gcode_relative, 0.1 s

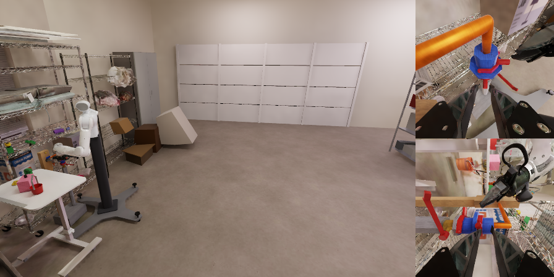R 305 -136 -41, 75 66 -1, 1 0 100, 23. L 349 -32 -51, 18 -59 -78, -95 -30 0, 27. Camera -412 2536 1026, -32 -88 -35, -94 35 0

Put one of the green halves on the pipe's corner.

T1 G91 G1 X-6.2 Y-5.0 Z-0.8 A0.0 B0.0 C0.0 S23.6
T2 G91 G1 X-3.8 Y-1.4 Z15.6 A-1.7 B-1.4 C0.7 S27.3
